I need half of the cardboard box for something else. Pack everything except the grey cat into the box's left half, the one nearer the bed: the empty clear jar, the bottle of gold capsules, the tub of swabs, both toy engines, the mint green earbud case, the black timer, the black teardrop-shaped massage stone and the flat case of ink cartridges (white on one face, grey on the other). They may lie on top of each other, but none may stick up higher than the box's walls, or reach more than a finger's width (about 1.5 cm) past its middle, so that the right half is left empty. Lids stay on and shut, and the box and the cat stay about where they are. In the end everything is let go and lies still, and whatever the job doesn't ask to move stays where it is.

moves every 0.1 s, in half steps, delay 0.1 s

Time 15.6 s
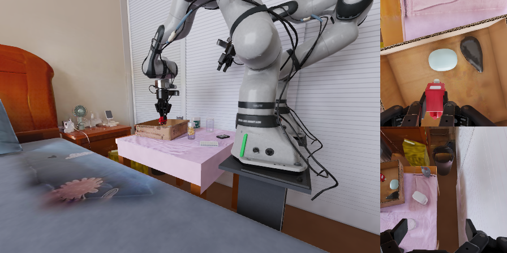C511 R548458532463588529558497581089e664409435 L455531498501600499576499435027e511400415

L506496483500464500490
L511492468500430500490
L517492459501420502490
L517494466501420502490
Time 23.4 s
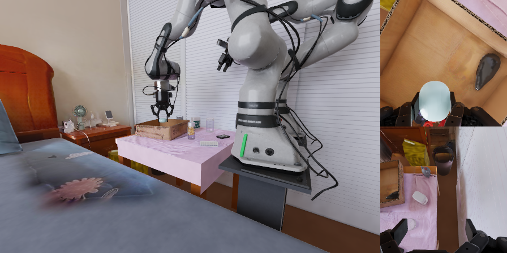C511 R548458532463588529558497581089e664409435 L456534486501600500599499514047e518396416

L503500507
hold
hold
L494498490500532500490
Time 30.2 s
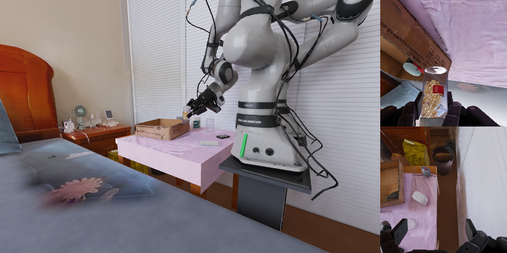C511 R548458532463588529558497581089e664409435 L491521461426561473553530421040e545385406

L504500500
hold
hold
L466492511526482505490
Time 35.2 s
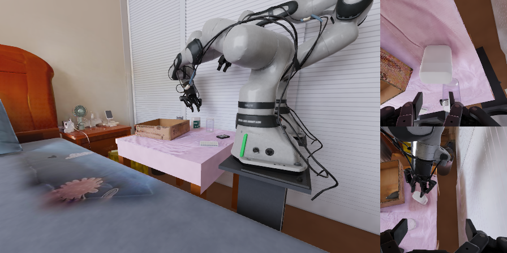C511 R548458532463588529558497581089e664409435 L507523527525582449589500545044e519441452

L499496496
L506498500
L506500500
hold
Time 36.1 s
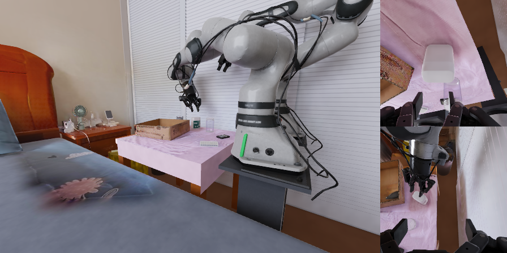C511 R548458532463588529558497581089e664409435 L506522527526582449589499545044e518441452

hold
hold
hold
L503530497500500500540
L504562494500500500540
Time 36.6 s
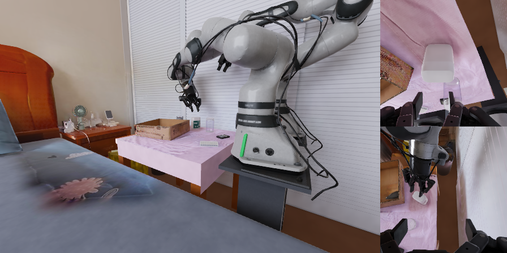C511 R548458532463588529558497581089e664409435 L506522527527582449589499545044e518440452

L506582493500500500540
L502578495500500500530
L499554498501500502520
L497542499499502503511
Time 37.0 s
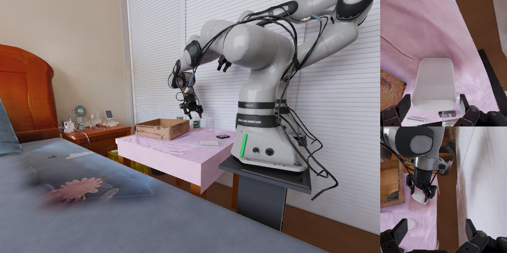C511 R548458532463588529558497581089e664409435 L507538525527582449589498545082e517444452

L499528498
L500524500
L496512501
L496502501
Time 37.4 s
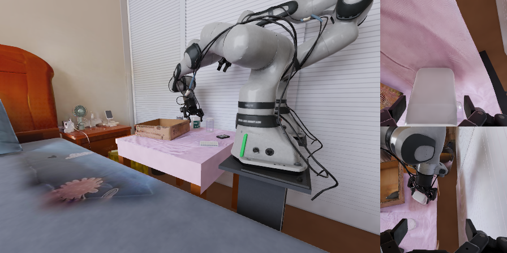C511 R548458532463588529558497581089e664409435 L508544525527581448589499545089e517446453

L496500501
hold
hold
L498500501500500500460
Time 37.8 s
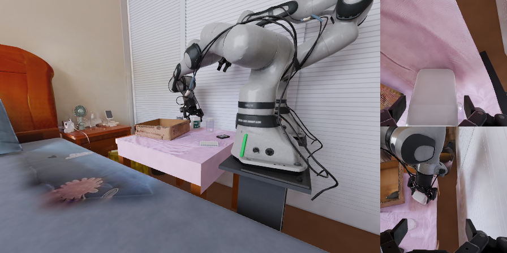C511 R548458532463588529558497581089e664409435 L507544525526582449589499545089e517447453

L498500501500500500460
L500500500500500500460
L500500500500500500460
L500456500502500506460
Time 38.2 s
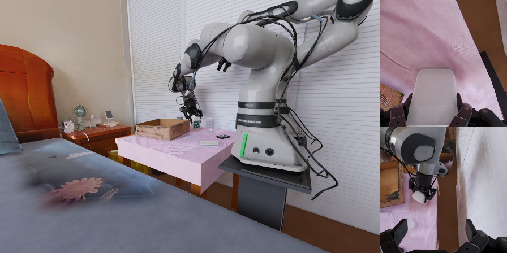C511 R548458532463588529558497581089e664409435 L507544525526582449589499545064e517445452

L497410499504498509460
L484382491512496525460
L471396481517492534490
L481458479511496524490
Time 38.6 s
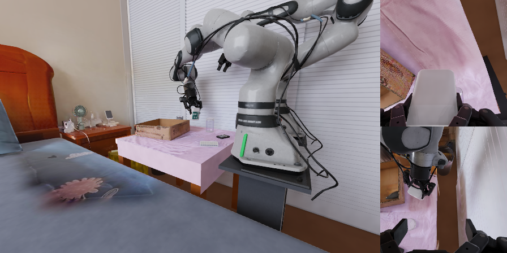C511 R548458532463588529558497581089e664409435 L506528526520586452588505546064e518432449

L498496488
L502520506
L498510505
L496492501
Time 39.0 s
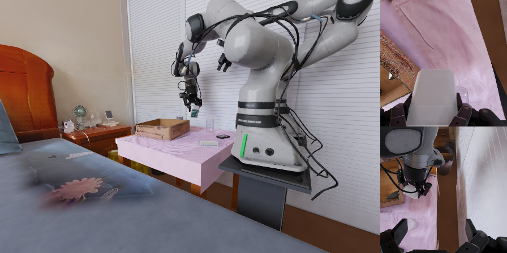C511 R548458532463588529558497581089e664409435 L504523523512589457587512548064e519421443

L498492501
hold
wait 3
L472484487508496516490
L442468473518494531490
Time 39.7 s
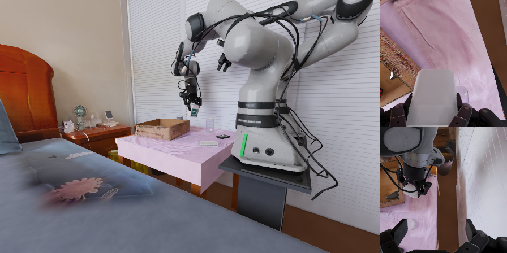C511 R548458532463588529558497581089e664409435 L502522523510590458586513549064e520418441

L419468452528492545490
L411486442532488550490
L403512443538488554490
L396512441542488559490
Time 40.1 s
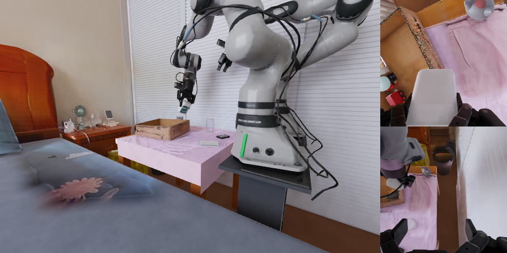C511 R548458532463588529558497581089e664409435 L485516515481595477574529560064e525400427

L403502443542488554490
L415500451539490547490
L424502463534492538490
L430504467531494535490
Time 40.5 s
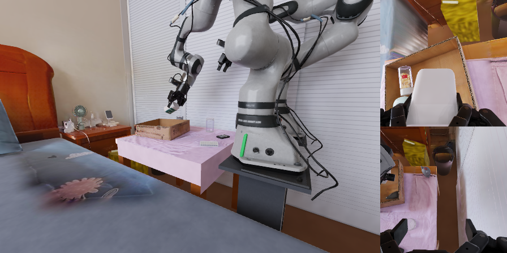C511 R548458532463588529558497581089e664409435 L465517504448585500556534576064e530391415

L437500469529496530490
L441500469528498528490
L442514471526498524490
L445530474525498525490
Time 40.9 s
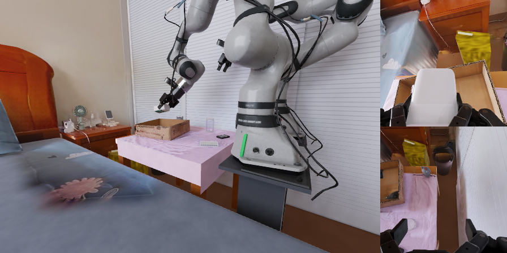C511 R548458532463588529558497581089e664409435 L451517496430571513546529584064e529391414

L459564488523498521490
L470582499521498520490
L483588506512500510490
L490580508
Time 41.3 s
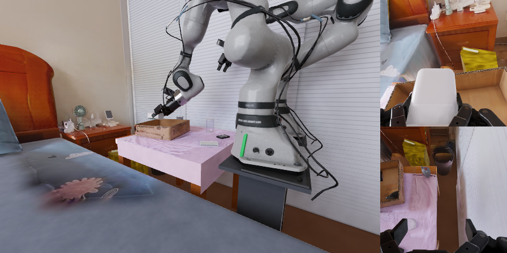C511 R548458532463588529558497581089e664409435 L443531493421557521540523589064e523398422

L491568505
L491564504
L494542496
L492516490
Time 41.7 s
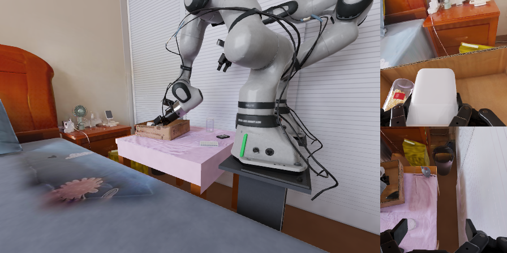C511 R548458532463588529558497581089e664409435 L441545494420556522540522589064e518406430

L490496478
L487500466
L496502478
L502500495
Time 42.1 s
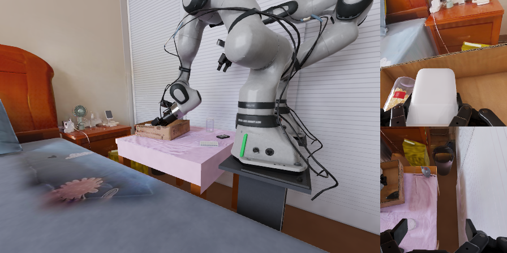C511 R548458532463588529558497581089e664409435 L438546490420556522540522589064e516407429

L506500504
hold
L500500496
L500500496
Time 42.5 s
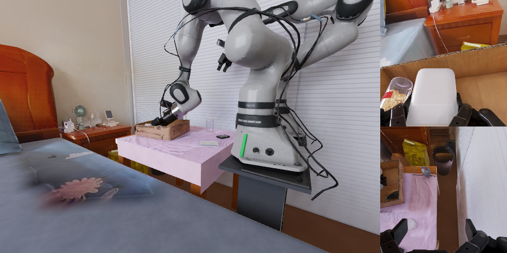C511 R548458532463588529558497581089e664409435 L439546490420556523541522589064e516407429

hold
hold
hold
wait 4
L500500500500500500514
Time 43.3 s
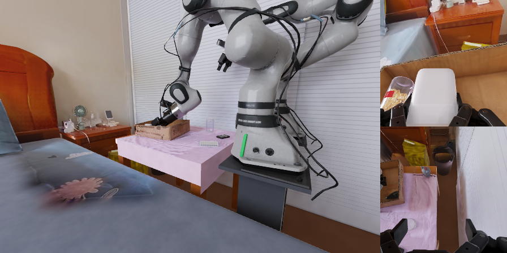C511 R548458532463588529558497581089e664409435 L439546490421556522540522589064e516407429

L500500500500500500505
L500500500500500500505
hold
L512466504
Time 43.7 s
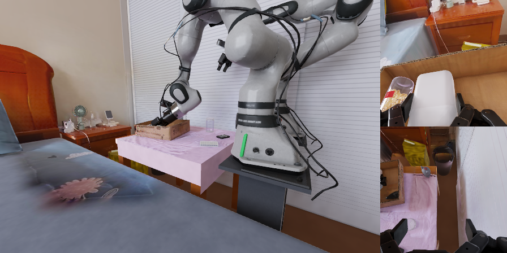C511 R548458532463588529558497581089e664409435 L438546490421556522540522589068e516407429

L523432508
L534414511514484480500
L535428508529468459500
L526456507531462452500
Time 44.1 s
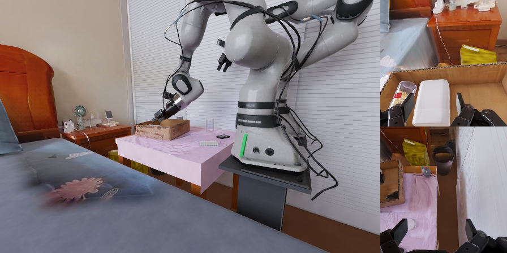C511 R548458532463588529558497581089e664409435 L444533492425562521534510593068e521398421

L523474504527460453500
L531490507522462457500
L528488513518464463500
L526490507515464466500
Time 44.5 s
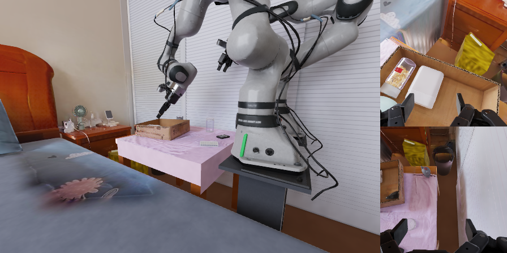C511 R548458532463588529558497581089e664409435 L449527493443580517504483598068e522394414

L528496506513466467500
L528498506511464468500
L528498506509462467500
L533498509507456463500
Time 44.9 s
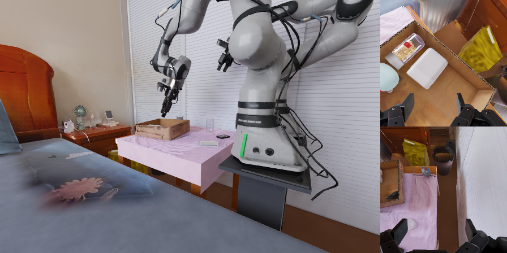C511 R548458532463588529558497581089e664409435 L454525495460591512471475592068e522392411

L535500512506452461500
L537502514503444458500
L541506517500436455500
L547506521493432453500
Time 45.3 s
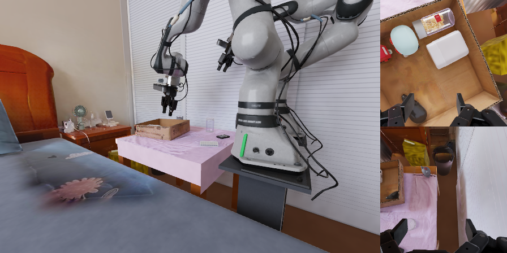C511 R548458532463588529558497581089e664409435 L462525496484599505431485571068e520393411

L549504522489432455500
L554504524488440462500
L559506525485448467500
L537504514491472482500
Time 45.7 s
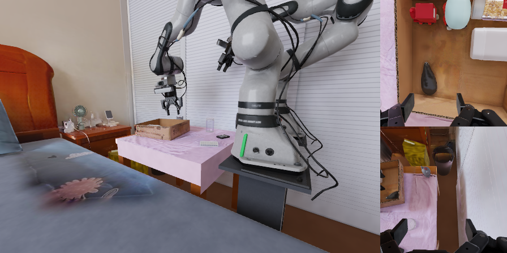C511 R548458532463588529558497581089e664409435 L473526500514599497406515530068e516397415

L507500508498494494500
L495500498
hold
hold
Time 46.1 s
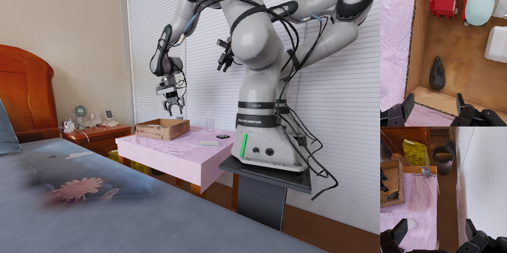C511 R548458532463588529558497581089e664409435 L475527502520598496405520522068e515399417

hold
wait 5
L506530498500502500482
L513562495500502500482
L518584495501502502485
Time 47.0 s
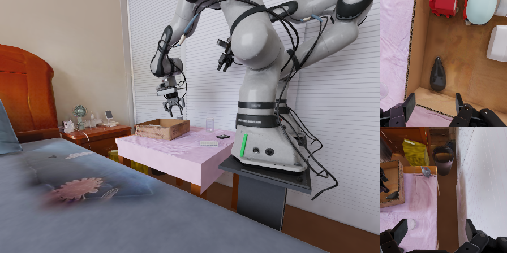C511 R548458532463588529558497581089e664409435 L477530501520598495405521523060e514400418

L513580495
L509554496
L507542495
L504528499
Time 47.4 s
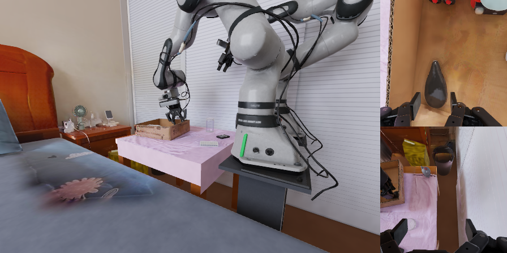C511 R548458532463588529558497581089e664409435 L480545500520598495405521524050e511405423

L504522499
L498510501
L496502500
L484500502499502503500
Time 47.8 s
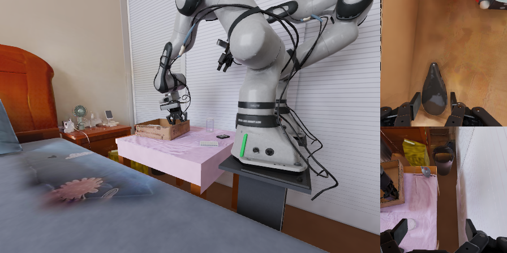C511 R548458532463588529558497581089e664409435 L480549500520598496405520524050e510407424

L478500504500502504500
L474502506
L474502506500500504500
L488504502504500516500
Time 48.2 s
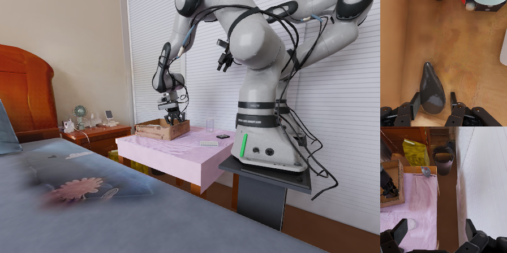C511 R548458532463588529558497581089e664409435 L476549501518598496405518524050e510408425

L502506499506500526500
L516506496506500526500
L507504495504500522500
L492502497502500512500
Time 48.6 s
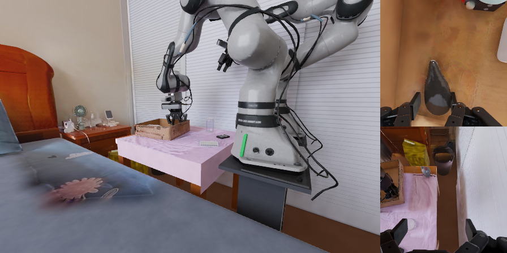C511 R548458532463588529558497581089e664409435 L477550502504600499403505525050e514405426

L496502495
hold
hold
hold
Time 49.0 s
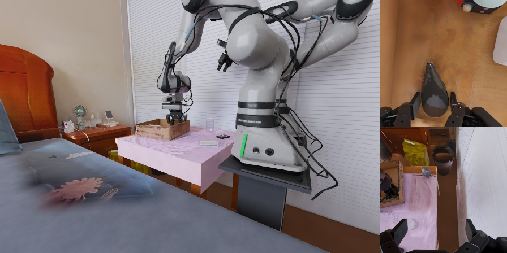C511 R548458532463588529558497581089e664409435 L475550501499600500403499525050e515405426

hold
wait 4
L500500500500500500460
L500498500500500500460
L500498500500500500460
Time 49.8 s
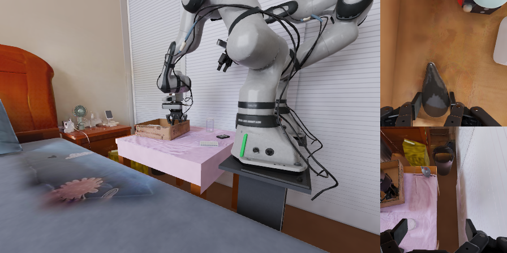C511 R548458532463588529558497581089e664409435 L476550501499600500403499525047e515405426

L500500500500500500460
L489468494500500500460
L478438487500500500460
L462422474500520500490
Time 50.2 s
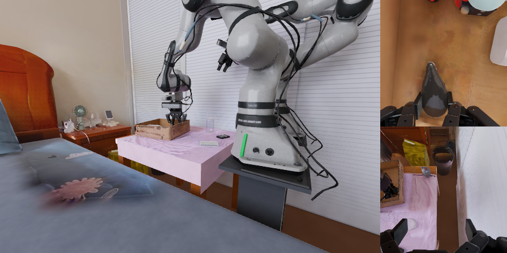C511 R548458532463588529558497581089e664409435 L474547501499600500403499525041e516403424

L457434467499542498490
L459466471501560497490
L466480479501574497490
L475486484499578498490
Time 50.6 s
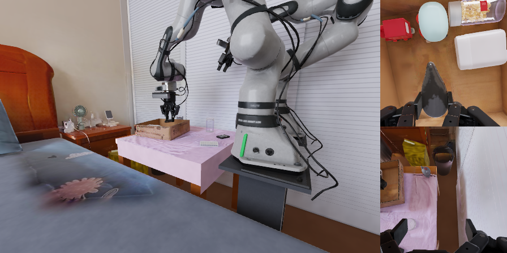C511 R548458532463588529558497581089e664409435 L465535494499600500419499558041e516397416

L472486483499578498490
L467486481502578499490
L468492478502578499490
L485496489500542500490
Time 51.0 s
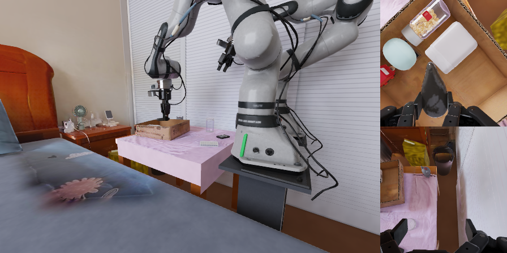C511 R548458532463588529558497581089e664409435 L458532490500600501466499594041e514397412

L500500500500508500490
L505500507
hold
hold
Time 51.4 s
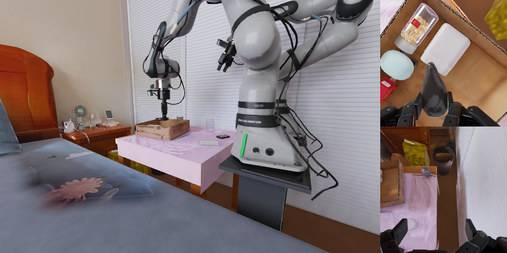C511 R548458532463588529558497581089e664409435 L458532490500600501477499597041e513397411

hold
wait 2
L486498491500530500490
L471494479500562500490
L467494474499568498490
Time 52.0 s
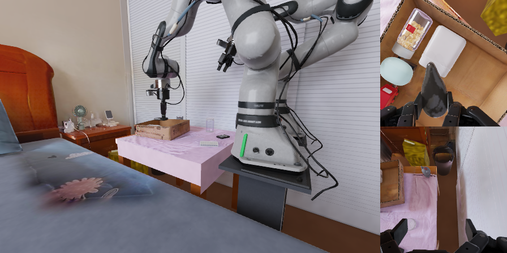C511 R548458532463588529558497581089e664409435 L456531488499600501493499600041e512397410

L472496478499566498490
L476500483499562498490
L471500479501560497490
L454514469501534497490
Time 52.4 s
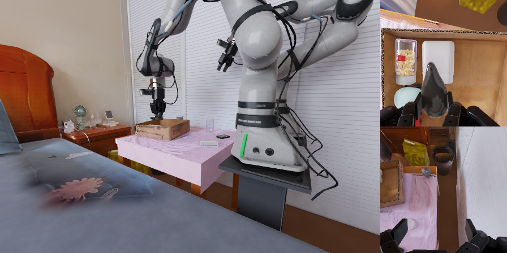C511 R548458532463588529558497581089e664409435 L449530484500600500542500591041e509398407

L448528464502506499490
L461538476
L477536490
L489526500
